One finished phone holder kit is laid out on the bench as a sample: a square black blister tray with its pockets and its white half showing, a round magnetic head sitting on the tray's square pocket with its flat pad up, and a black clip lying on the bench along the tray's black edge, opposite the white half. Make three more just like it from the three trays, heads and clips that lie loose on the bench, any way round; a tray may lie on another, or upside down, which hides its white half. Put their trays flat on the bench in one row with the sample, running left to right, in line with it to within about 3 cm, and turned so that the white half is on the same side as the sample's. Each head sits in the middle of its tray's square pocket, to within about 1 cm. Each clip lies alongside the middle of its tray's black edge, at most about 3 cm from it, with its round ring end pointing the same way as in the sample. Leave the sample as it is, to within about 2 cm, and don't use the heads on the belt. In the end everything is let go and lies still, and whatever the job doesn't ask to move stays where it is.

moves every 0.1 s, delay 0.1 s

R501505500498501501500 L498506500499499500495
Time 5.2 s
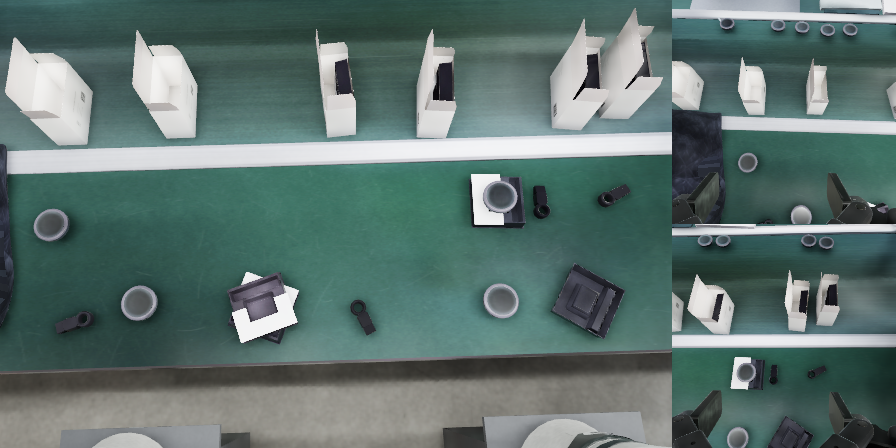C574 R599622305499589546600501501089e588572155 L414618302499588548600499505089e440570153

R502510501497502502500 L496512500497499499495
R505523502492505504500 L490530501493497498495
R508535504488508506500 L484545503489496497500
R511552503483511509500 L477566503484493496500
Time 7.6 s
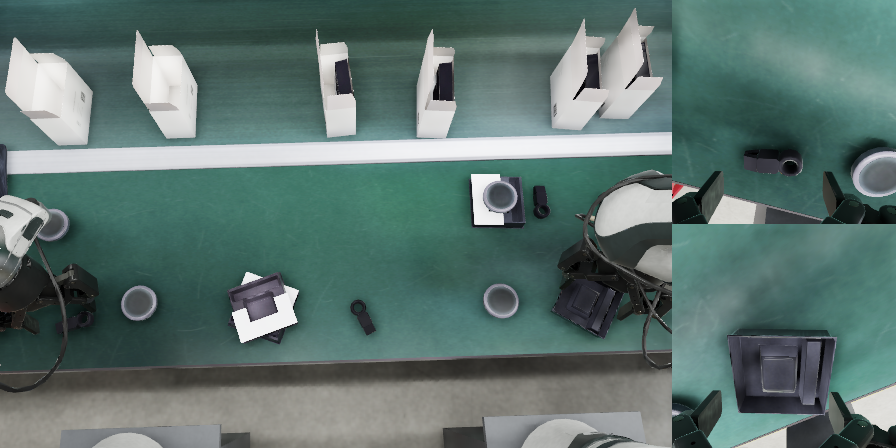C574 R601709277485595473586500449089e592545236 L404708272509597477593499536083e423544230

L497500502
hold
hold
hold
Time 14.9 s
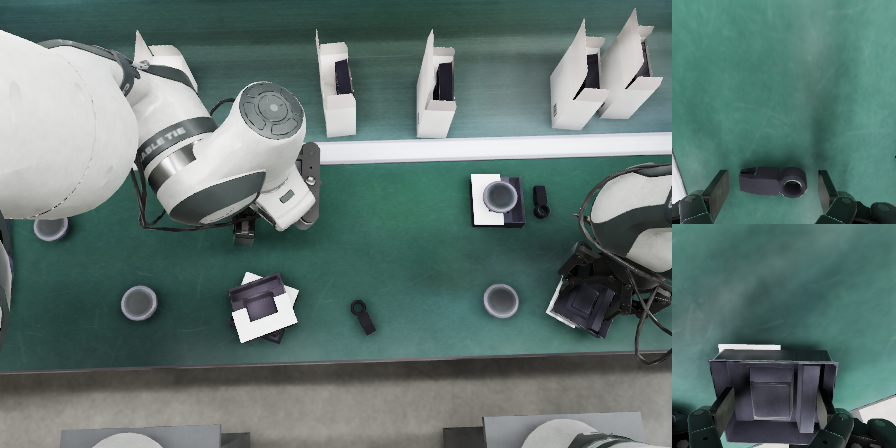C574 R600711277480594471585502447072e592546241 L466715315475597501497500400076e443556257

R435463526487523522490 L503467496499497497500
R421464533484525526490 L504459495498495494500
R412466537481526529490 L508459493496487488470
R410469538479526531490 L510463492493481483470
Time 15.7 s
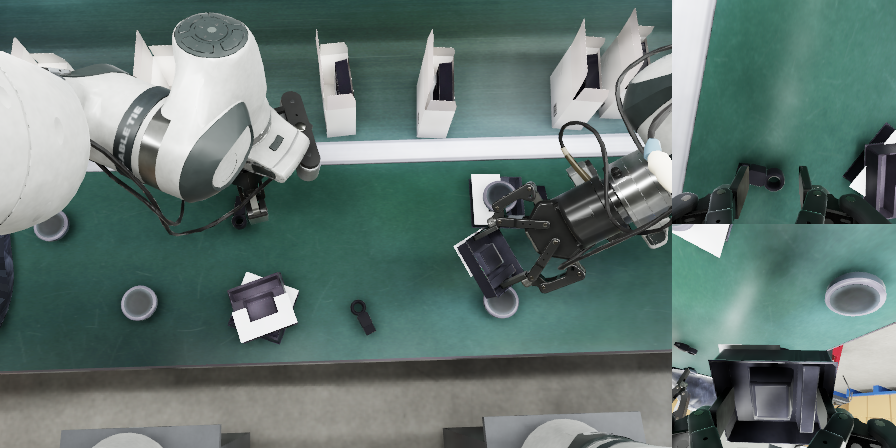C574 R554685289420553471544518412072e591548246 L475700314502599485532485406046e439550248

R414479538479521541490 L527473489481460467500
R415479538480520543490 L528473491481460466500
R422482537483517543490 L528472493481460463500
R427486535485515542490 L528472495481461461500
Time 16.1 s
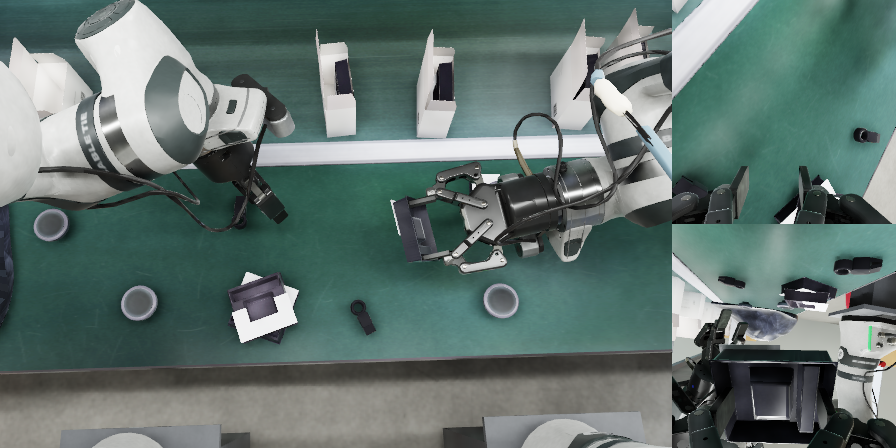C574 R527673297402510483518511402072e589556262 L484694310543587474557452433046e435550247

R443493530488511535490 L526473495480462458500
R455499526490508528490 L525476495480463456500
R473506520493505518490 L523479496479466453500
R486509517495504510490 L521481497478468452500
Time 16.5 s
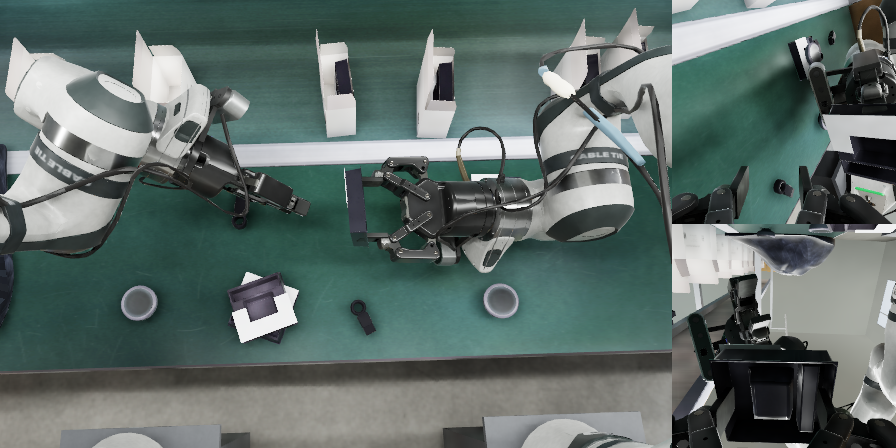C574 R509667302403475494506503400072e588569278 L494684307582554482547418469046e429551251

R494511513497503505490 L516485500481474457500
R498510511498503502490 L512489503483479462500
R497510508 L506495506489485473500
R496510506 L503498508494489482500
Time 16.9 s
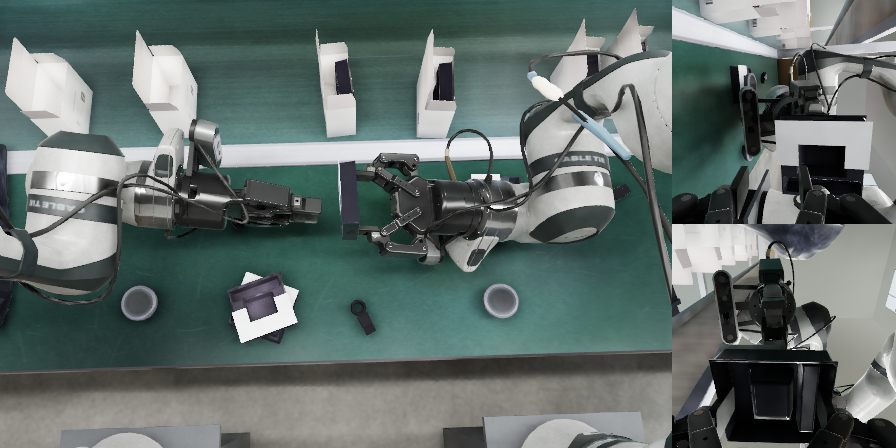C574 R508667304405469496504502400072e589574282 L501679304599512495512401497046e419559262

R496510504 L499500511498492491500
R496509502 L498500512501494496500
R498507501 L496499511502495499500
R499504500 L496499509503495500500
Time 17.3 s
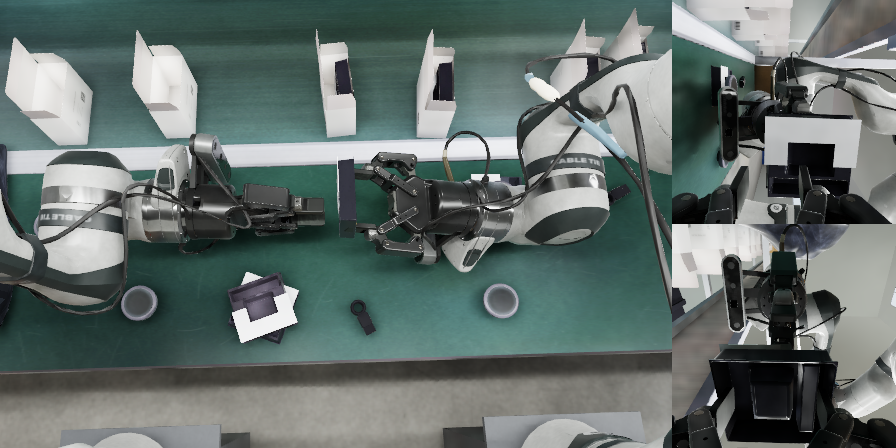C574 R507669306405468498502500400072e589575283 L502679304600500499500400503046e415566269

L496500508503495500500
L496500507502495500500
L496501505502496500500
L496501502501497501500
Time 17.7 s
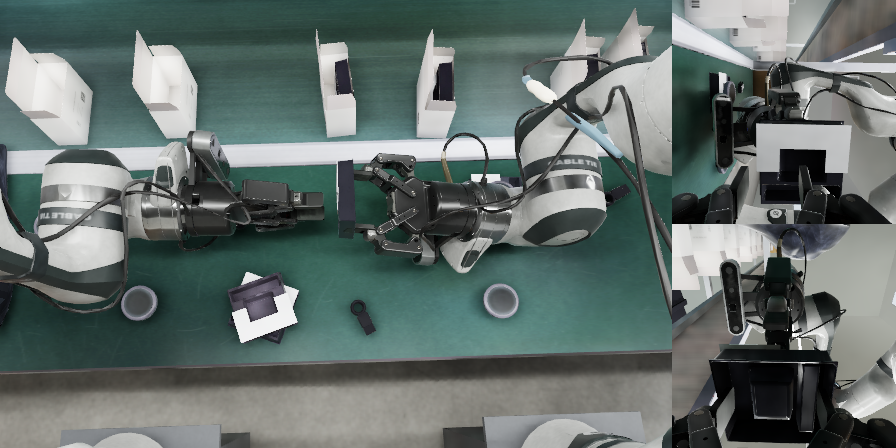C574 R507670306405468498502500400072e589577284 L501678306600499501499400501046e415566269

L498501499
L499501497
L501501497
L501501498
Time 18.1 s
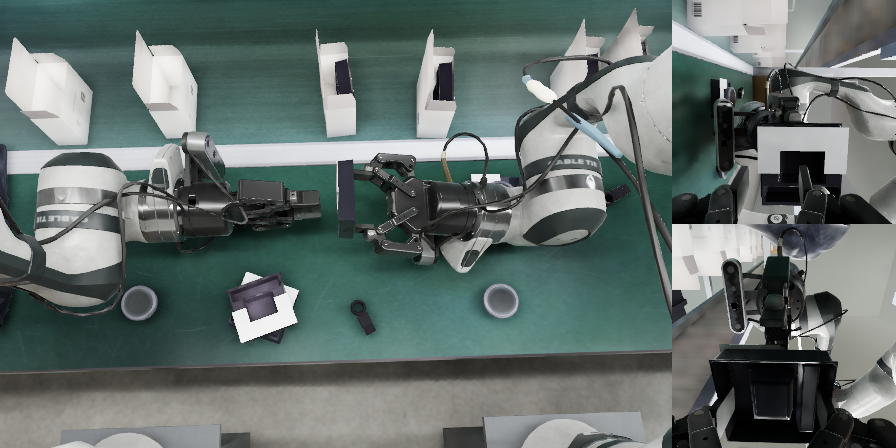C574 R507670306405468498502500400072e589576284 L500678306600499503499400501046e414566268

hold
hold
hold
hold
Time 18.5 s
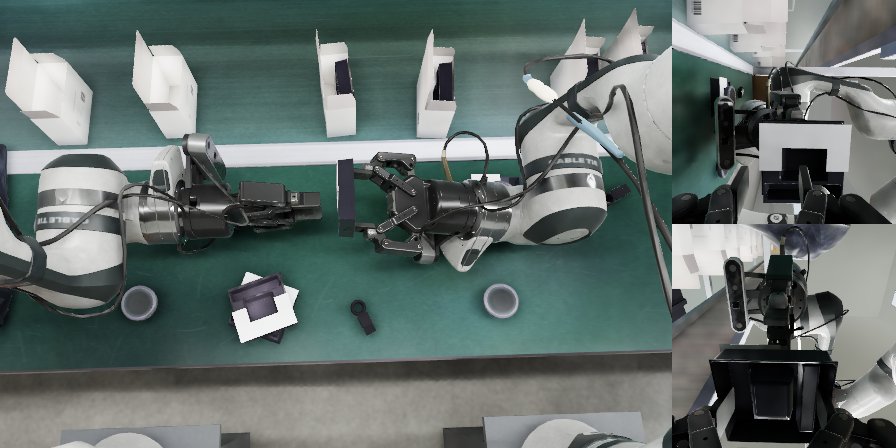C574 R507669306405468498502500400072e589576284 L501678306600499503499400501046e414566268

R499500498
R499500498
R499500498
hold
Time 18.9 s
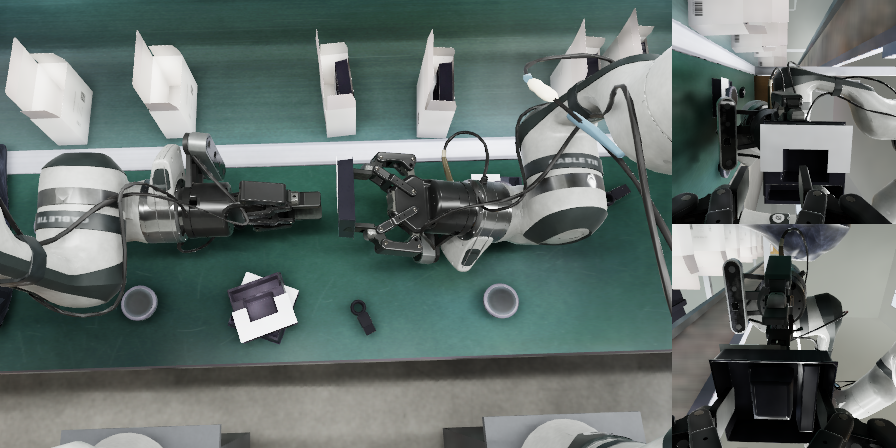C574 R507669306405468498502501400072e589576284 L501678306600500503500400500046e414565268

hold
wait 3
L502503499501501500500
L504506498
L510507498
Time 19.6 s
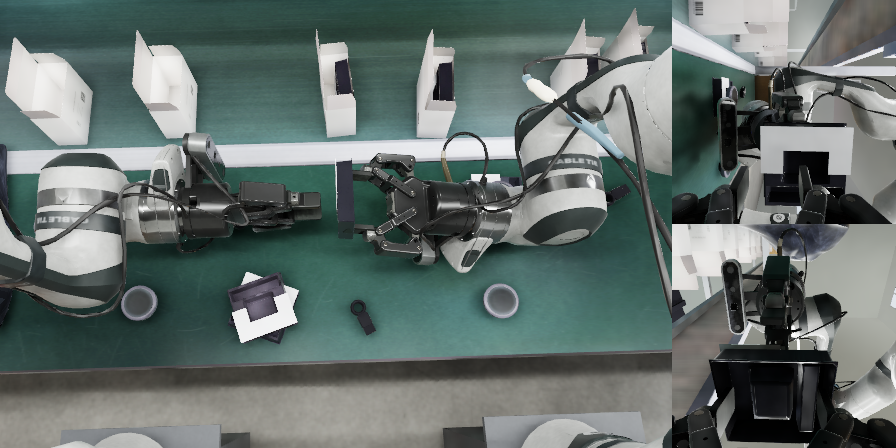C574 R506669305405469498502500400072e588576284 L501679306600501503501400500046e414565268

L516507498
L521506498
L524506498
L521504499
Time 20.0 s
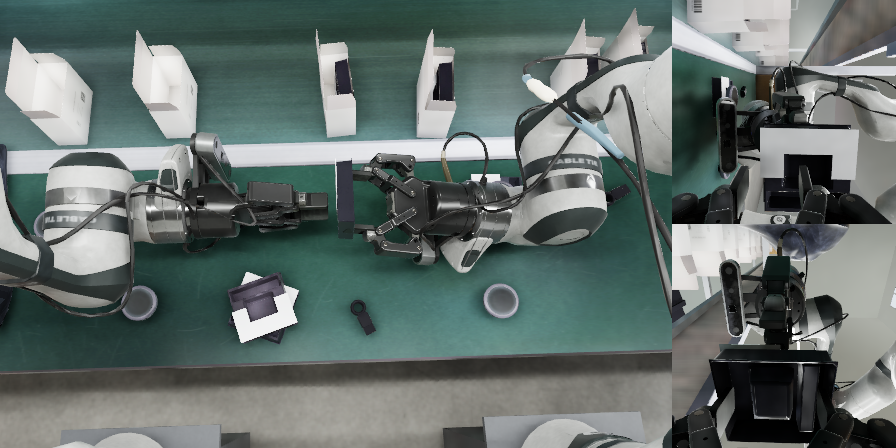C574 R506669305405469498502500400072e588576284 L504679306600501503501400501046e415565268

L517502500
L510503501
L506504501
L504505501
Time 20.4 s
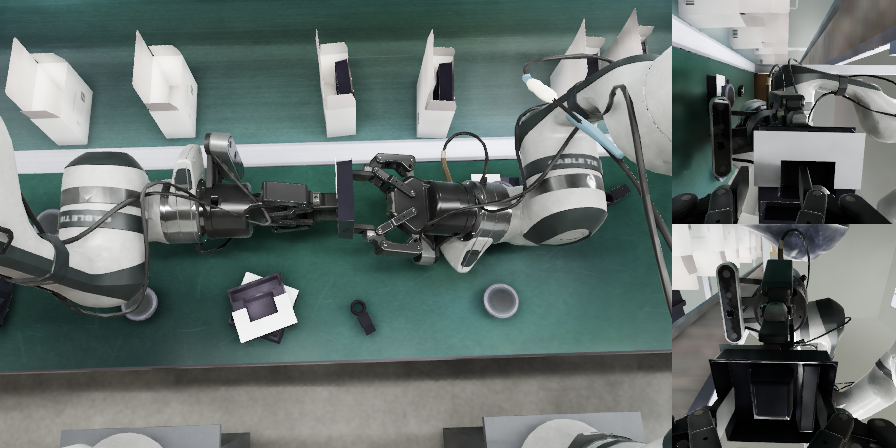C574 R506669306405469498502500400072e588576284 L508678306600501503501400501046e417565269

L504505501
L504505501
L504504501
L503504502
L501504503
